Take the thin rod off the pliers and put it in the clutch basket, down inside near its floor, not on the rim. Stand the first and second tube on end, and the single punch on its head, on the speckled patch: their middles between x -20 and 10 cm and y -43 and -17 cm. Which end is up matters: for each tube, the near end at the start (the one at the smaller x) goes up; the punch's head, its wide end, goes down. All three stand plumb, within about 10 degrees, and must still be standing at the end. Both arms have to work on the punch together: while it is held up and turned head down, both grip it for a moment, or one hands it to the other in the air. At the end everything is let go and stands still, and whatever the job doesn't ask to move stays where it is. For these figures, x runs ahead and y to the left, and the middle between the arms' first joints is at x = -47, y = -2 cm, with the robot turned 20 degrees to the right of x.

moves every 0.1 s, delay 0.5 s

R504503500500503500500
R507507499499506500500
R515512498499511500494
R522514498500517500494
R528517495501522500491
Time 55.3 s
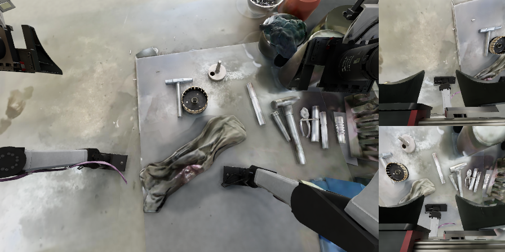C578 R577586296506588547599499489087 L391586313505588546600498493087

R530518493501525499495
R531517491501527499492
R532517491502527498494
R533517492502528498491
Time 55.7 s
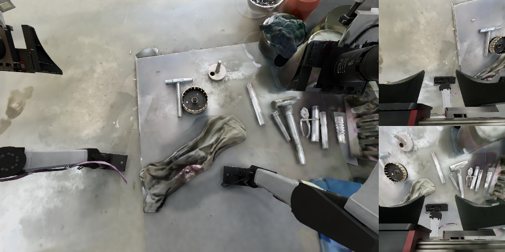C578 R579590296507589544599500485084 L391586313505588546600498493087

R532518491502528498494
R533518491502528498492
R533519491502528497494
R534520492502528497491
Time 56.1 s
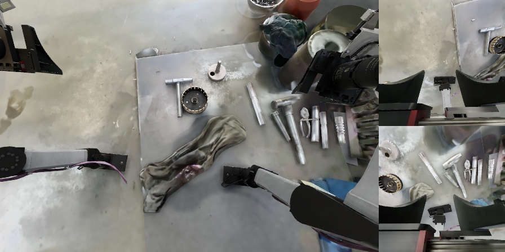C578 R588599296516591539593500462074 L391586313505588546600498493087

R535521492501528497494
R536524492501529497491
R537527492500529497494
R537529491500528498491
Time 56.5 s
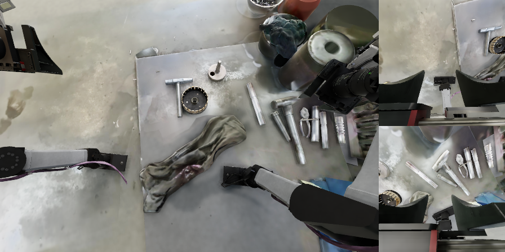C578 R598608294526591533579500439063 L391586313505588546600498493087

R537528492500528497494
R526518493500521497500
R525519494501520497493
R529522495502522495493
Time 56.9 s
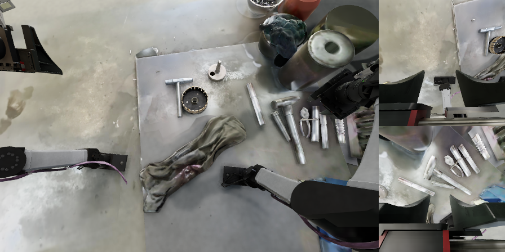C578 R608616292536590526561499421052 L391586313505588546600498493087

R525519494500519496500
R523524493499520497493
R526523496501520495493
R525523495501519495500
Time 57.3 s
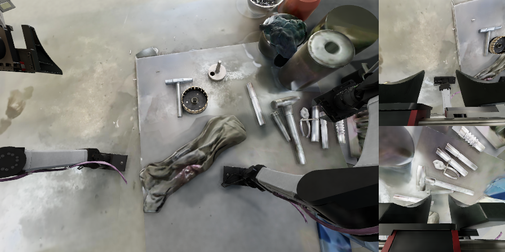C578 R616624291541590517542498409046 L391586313505588546600498493087

R519523493500517496491
R516519495500514496491
R514516496500512496495
R513514496500511496500
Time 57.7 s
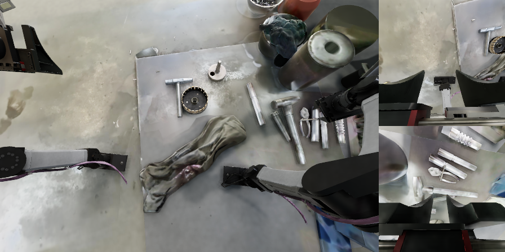C578 R624632291546588510525499403035 L391586313505588546600498493087

R512511496500510496500
R511509496500509496500
R510508496500508497500
R510508496500507497500
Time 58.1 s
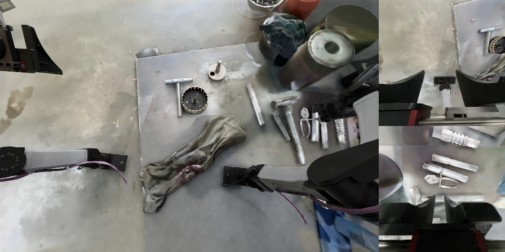C578 R629640290549587505511499401025 L391586313505588546600498493087

R510508497500507497500
R509507496499507497500
R508505496499506497500
R508502496500505497500
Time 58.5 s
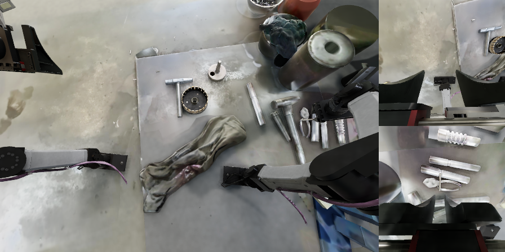C578 R630644291551586502505499400025 L391586313505588546600498493087

R507500496500504497500
R507500496499503497500
R507499496499503497500
R507499496499503497500
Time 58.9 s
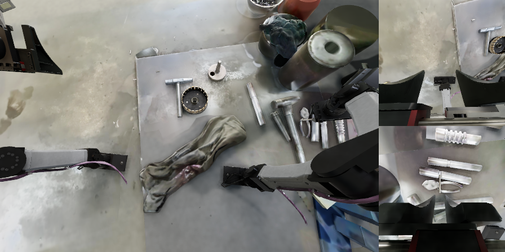C578 R631646291551586500502499400025 L391586313505588546600498493087

R505500497499503498500
R503500498
R502500499
hold
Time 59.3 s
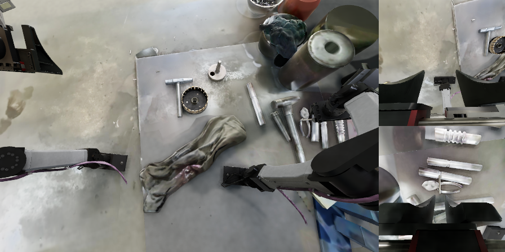C578 R632647291552586500500500400025 L391586313505588546600498493087

hold
hold
hold
R508507504501498500500
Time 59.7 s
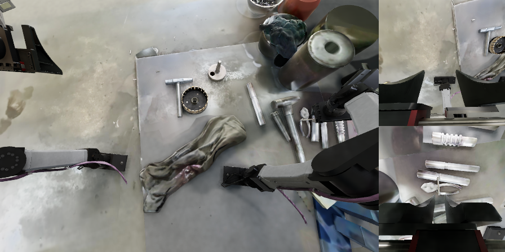C578 R633647290553585498498499400025 L391586313505588546600498493087

R514513506501497500500
R513515505499496501500
R505515503499495502500
R501512505500495501500
R498511504500496502500
R495515501499496503500
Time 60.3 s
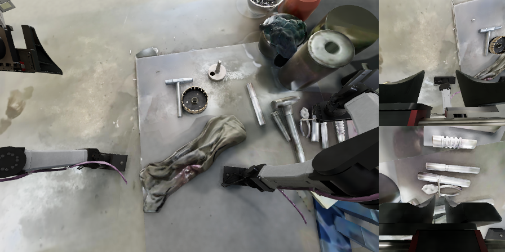C578 R635648290555584498497500400025 L391586313505588546600498493087

R494515500499496503500
R494513500499496503500
R494512501499497503500
R495513501500497503500
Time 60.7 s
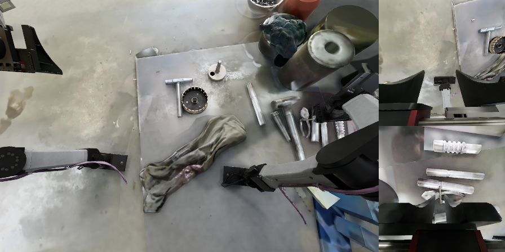C578 R639652291556583498497500400025 L391586313505588546600498493087

R495511501500497503500
R494508500500497503500
R495505501500497503500
R495504501500497502500
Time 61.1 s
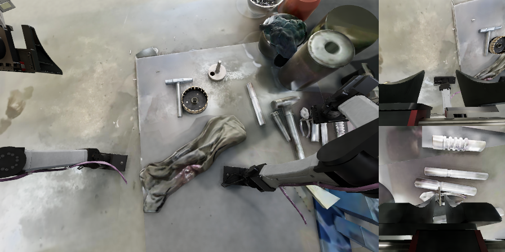C578 R639656291555583498497499400025 L391586313505588546600498493087

R495503501500497502500
R495503501500497503500
R496502501500497502500
R497501501
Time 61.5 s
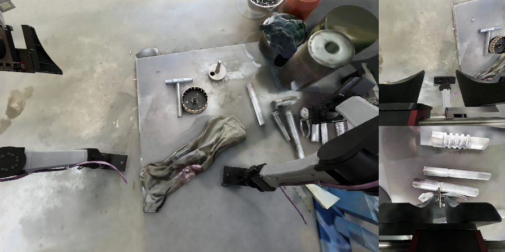C578 R638658291555583498498499400025 L391586313505588546600498493087

R498501500
hold
hold
hold
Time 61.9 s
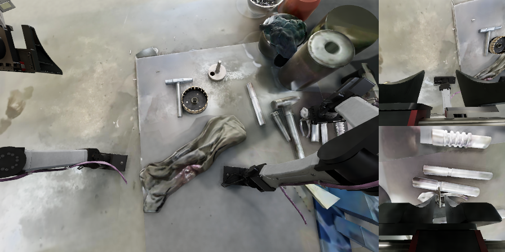C578 R638658291554584499499499400025 L391586313505588546600498493087

R500500500500500500476
R500500500500500500476
R500499500500500500491
hold
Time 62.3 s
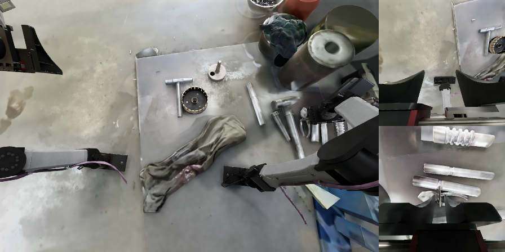C578 R637659291553584499500499400025 L391586313505588546600498493087

hold
hold
R499494501
R498488501500499501496
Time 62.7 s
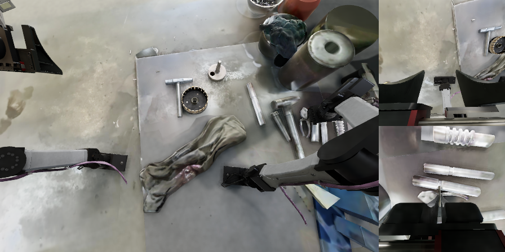C578 R637659291553585499500499400005 L391586313505588546600498493087

R495471502499496501496
R495453505500494501496
R493433513503490499496
R492417521506487497496
R476422525507482497496
R463433527506478498496
R456453523504477500496
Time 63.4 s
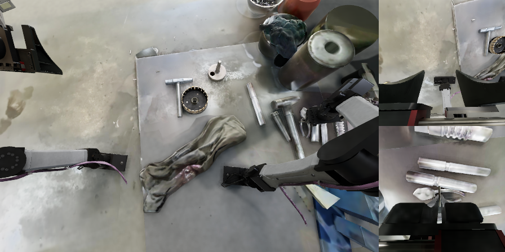C578 R634658288548587495502493400005 L391586313505588546600498493087

R459464522504478500496
R464471518504481500496
R463475516504482500496
R460477515504481500496
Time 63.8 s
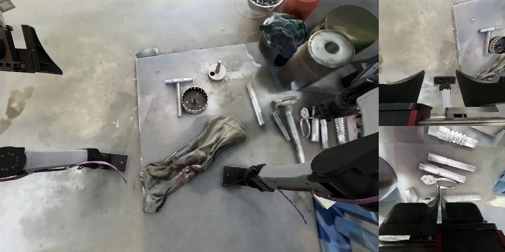C578 R629641289546589499512493401005 L391586313505588546600498493087

R463480513504483500496
R461485511502482500496
R458490508501482501496
R462492507500483501496
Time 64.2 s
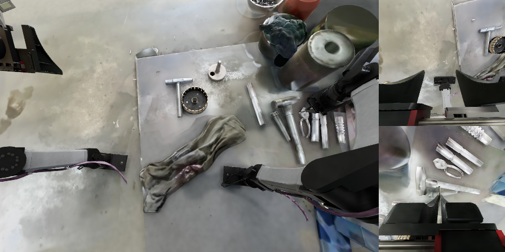C578 R614632295542590510537493407005 L391586313505588546600498493087

R461492507501483501496
R459492507501481501496
R463493506501483502496
R462494506501483502496
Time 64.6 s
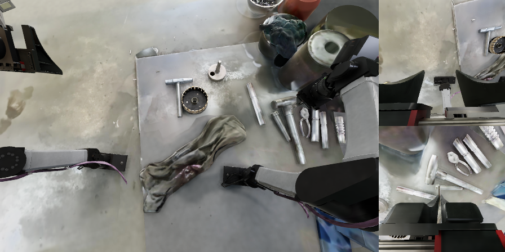C578 R604627299539590518552495415005 L391586313505588546600498493087

R460495506501482502496
R463495505501483501496
R462496505501483501496
R460497505500482501496
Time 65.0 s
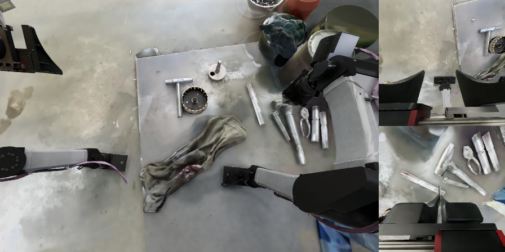C578 R589627303533591525569495428005 L391586313505588546600498493087

R464497505501483502496
R463499506500483502496
R461501507500482502496
R462502508500483502496
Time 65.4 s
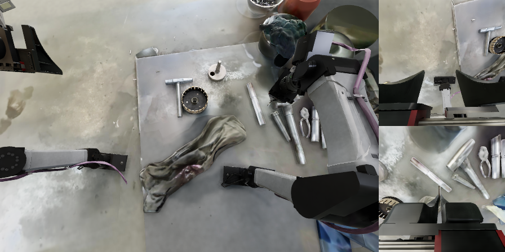C578 R578628305526592529581495442005 L391586313505588546600498493087

R461505510500483502496
R459506511500482502496
R460505511500483502496
R459503511500483502496
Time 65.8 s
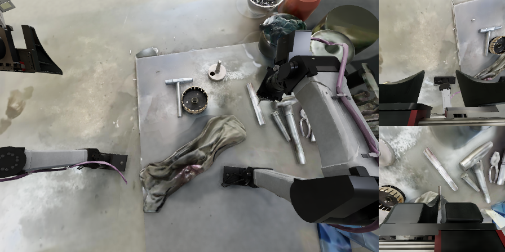C578 R568628307521593531589495455005 L391586313505588546600498493087

R457502513500483502496
R457499516502483502496
R456498518503483503496
R454498517502483503496
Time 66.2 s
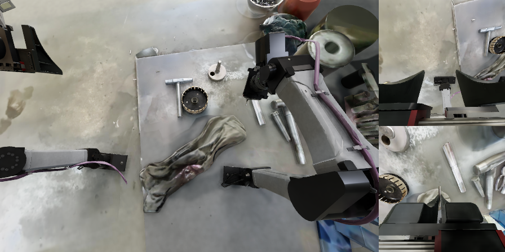C578 R556630309513593533596496473005 L391586313505588546600498493087

R453499517502482503496
R452501516502482503496
R452502516502483503496
R453503515502484503496
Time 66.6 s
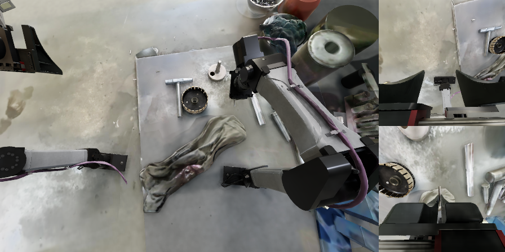C578 R542635310506595531600496493005 L391586313505588546600498493087

R462500513502488503496
R467500512502490503496
R470499513502491503496
R471499512502491503496
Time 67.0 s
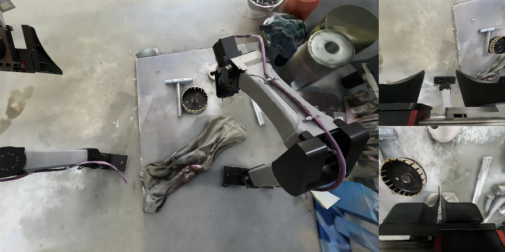C578 R529638314500595530599496511005 L391586313505588546600498493087

R473499510502492503496
R476498509502493503496
R479496509503494504496
R480496509503495504496
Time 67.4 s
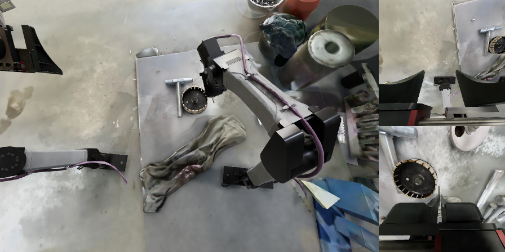C578 R520641316496596529597497523005 L391586313505588546600498493087

R481496508502496503496
R480497508502496503496
R480497508502495503496
R484495507502496503496
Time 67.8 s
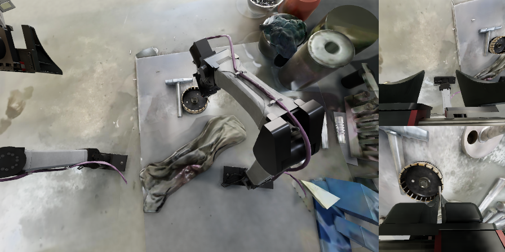C578 R514643317494596527595498530005 L391586313505588546600498493087

R486494507502497503496
R488493507503498503496
R488493506503498503496
R488493506502498503496
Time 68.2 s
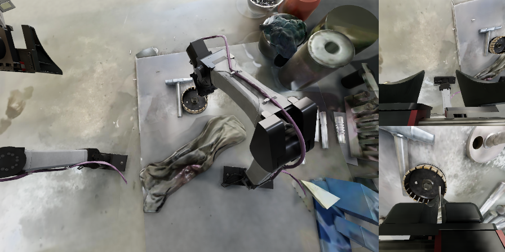C578 R512644318492596527594499533005 L391586313505588546600498493087

R489493505502498502496
R491495504502498502496
R495498502
R498499501
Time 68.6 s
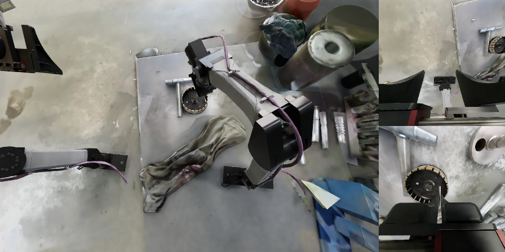C578 R511644319492596527594499534005 L391586313505588546600498493087

R499499501
hold
hold
R501509502
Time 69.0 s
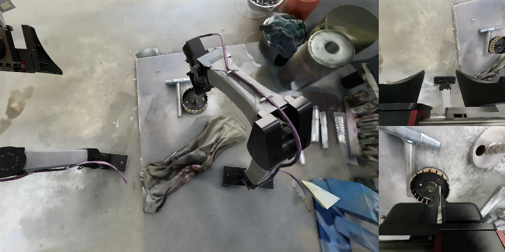C578 R508643320489595528593500536005 L391586313505588546600498493087

R502517502500501500496
R504519498
R508525492496501498496
R508527491496501498496
R509526490496501497496
R509525490495501497496
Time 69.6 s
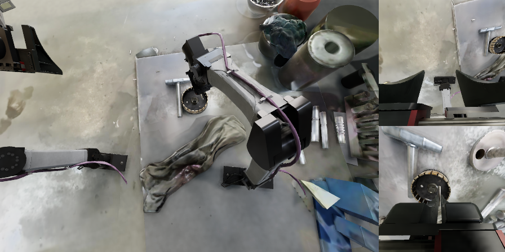C578 R507643322487594531593501536005 L391586313505588546600498493087

R509522491496501497496
R508521491496501498496
R509520490496501498496
R509520490496501497496
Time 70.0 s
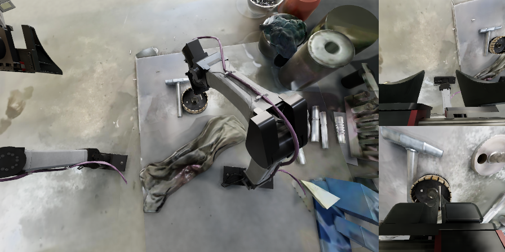C578 R506647323487594532593501536005 L391586313505588546600498493087

R509519490496501497496
R509516491496501497496
R509514491496501498496
R509512491496501498496
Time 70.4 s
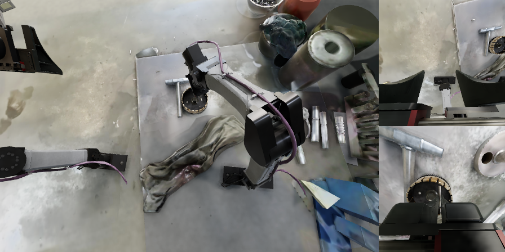C578 R506651323487594532593501536005 L391586313505588546600498493087

R509511491496501498496
R508511490496501498496
R508511490496501497496
R507509492497501498496
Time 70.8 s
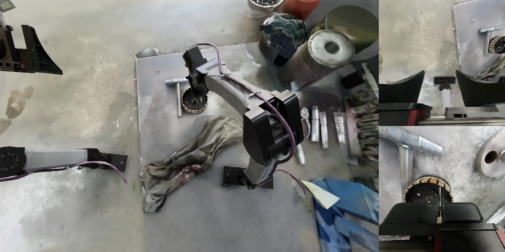C578 R506653323487594532593501536005 L391586313505588546600498493087

R505505496
R503502497
hold
hold
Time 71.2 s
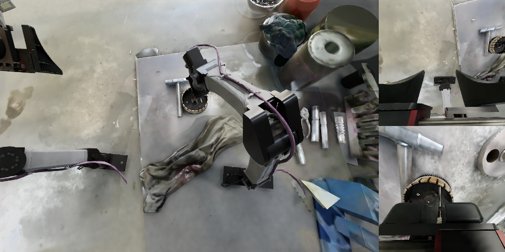C578 R507654322487594531593501536005 L391586313505588546600498493087

R501500500500501500514
R501500500500501500507
hold
hold
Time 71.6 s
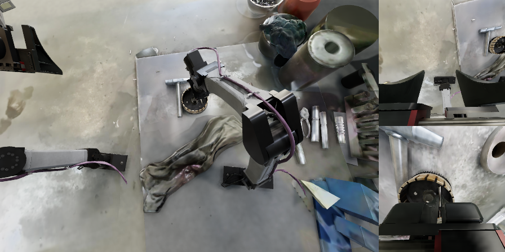C578 R508656320488595529593500536005 L391586313505588546600498493087

hold
hold
hold
R501493499
R501488499
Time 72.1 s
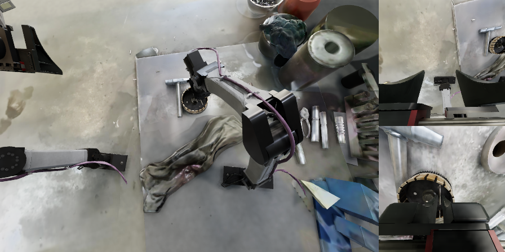C578 R508656320489595528593500536012 L391586313505588546600498493087

R502471497
R501454497
R510439497504498504506
R518429500507495507506
R528444500507493508507
R535464499506490507500
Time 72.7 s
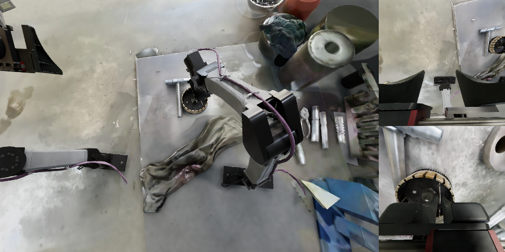C578 R509656318490596525593500536012 L391586313505588546600498493087

R536483492502488506500
R524492491501488505500
R523492491502488506500
R526490490503489507500
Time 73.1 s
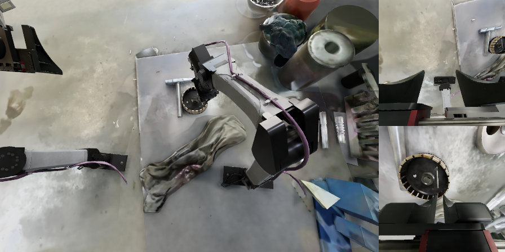C578 R513647313490597520593502536017 L391586313505588546600498493087

R533488490504489508500
R522488495505490507500
R521489494506490507506
R525490492506491508506
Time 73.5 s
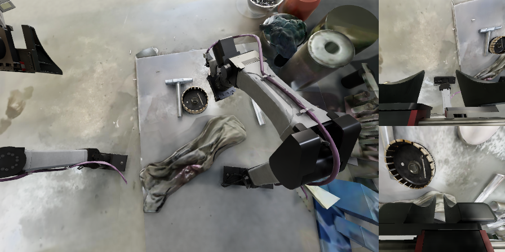C578 R527640311484597520592506540020 L391586313505588546600498493087

R533490491507492508500
R522489495508492506500
R521490494509492506500
R525492492509494507500
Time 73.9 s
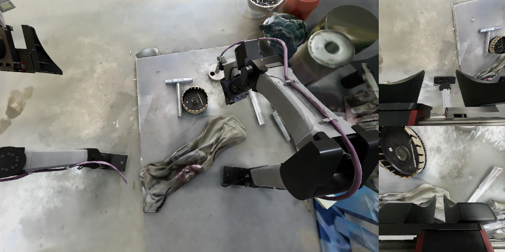C578 R538640307478596519589512543021 L391586313505588546600498493087

R534492492510495508500
R522491497510494506500
R520491497512494506506
R524491494513496506506
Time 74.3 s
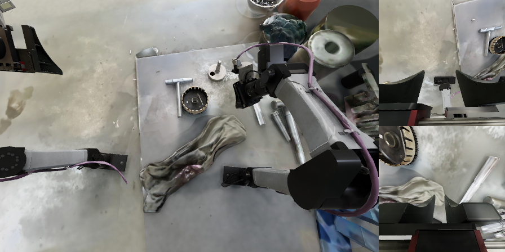C578 R549640303472594521588516545025 L391586313505588546600498493087

R533490493514498506500
R522490497512496504500
R521492498514495503500
R525493495515497503500
